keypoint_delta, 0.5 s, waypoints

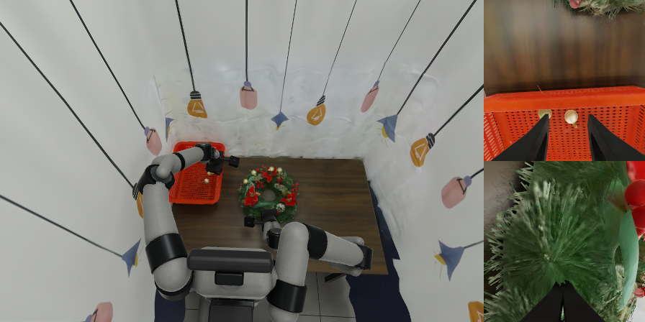R 102 1200 430, -8 73 68, -1 -68 74, 0. L -118 1102 600, 12 99 -1, -14 1 -99, 33. Camera 1244, -1 86 51, 100 1 0

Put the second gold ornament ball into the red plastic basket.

R500508493499505492499506493 L615509485491500493501502500
